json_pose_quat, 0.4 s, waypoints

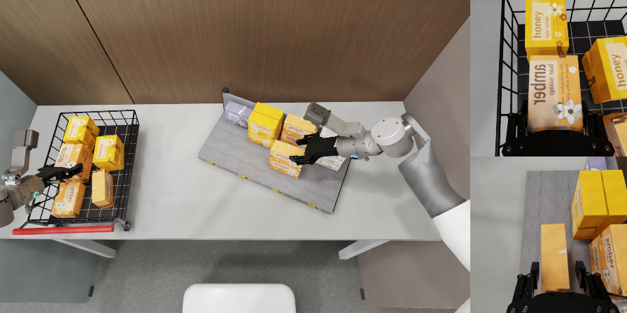R 523 -173 159, 29 64 -71, 91 -41 0, 49. L 495 491 128, 69 -2 -72, -4 -100 0, 63. Camera 139 -25 879, 45 3 -89, 0 -100 -3
{"right": {"position": [0.523, -0.173, 0.159], "rotation": [0.203, -0.778, -0.502, -0.319], "gripper": 0.049}, "left": {"position": [0.495, 0.491, 0.128], "rotation": [0.006, 0.927, -0.019, 0.374], "gripper": 0.063}}

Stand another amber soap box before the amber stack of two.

{"right": {"position": [0.523, -0.174, 0.175], "rotation": [0.203, -0.777, -0.502, -0.322], "gripper": 0.050}, "left": {"position": [0.499, 0.490, 0.171], "rotation": [0.007, 0.923, -0.019, 0.385], "gripper": 0.022}}
